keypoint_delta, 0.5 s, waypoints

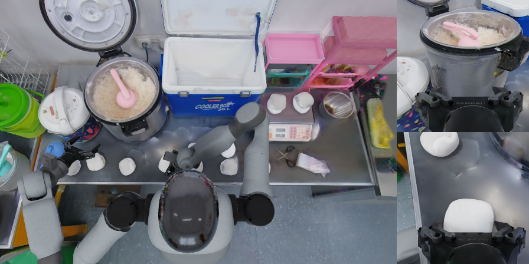R -157 1295 262, -41 91 12, 27 -1 96, 100. L -483 1023 318, 29 57 76, 93 2 -37, 102. Camera 1308, 1 94 33, 100 -1 0

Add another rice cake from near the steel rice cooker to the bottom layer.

R500500500502500511496501491
